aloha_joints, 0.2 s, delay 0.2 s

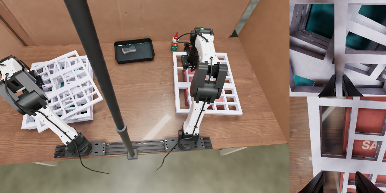R joints -10 111 101 -80 -3 -9, 369 -306 155, 3 0 -100, -2 -100 0, 38. L joints 40 118 97 -68 0 11, 307 504 100, 4 0 -100, 48 -88 2, 8. Camera -162 -45 873, 47 -2 -88, -5 -100 -1
[0.694, 2.053, 1.688, -1.189, 0.006, 0.188, 0.09, -0.169, 1.941, 1.756, -1.395, -0.045, -0.149, 0.41]

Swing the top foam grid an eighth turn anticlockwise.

[0.697, 1.917, 1.536, -1.138, -0.024, -0.118, 0.00, -0.019, 1.923, 1.820, -1.452, -0.036, -0.006, 0.41]
